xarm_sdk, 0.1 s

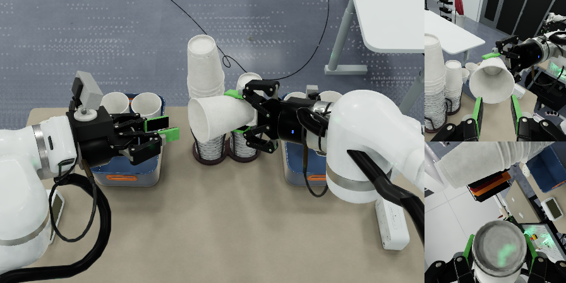R 500 -32 411, 43 86 -27, -48 -3 -88, 68. L 426 84 455, 41 -87 -26, -81 -48 33, 44. Camera 0 -4 1058, 55 1 -83, 0 -100 -2
right.set_servo_cartesian([499.8, -32.1, 410.6, -107.3, 23.5, -33.8])
right.set_gripper_position(651)
left.set_servo_cartesian([426.2, 84.3, 455.1, 128.3, -65.4, -10.5])
left.set_gripper_position(416)

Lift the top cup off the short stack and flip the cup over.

right.set_servo_cartesian([495.5, -30.0, 410.2, -107.1, 27.0, -35.2])
right.set_gripper_position(648)
left.set_servo_cartesian([426.2, 84.1, 455.2, 128.2, -65.4, -10.4])
left.set_gripper_position(420)
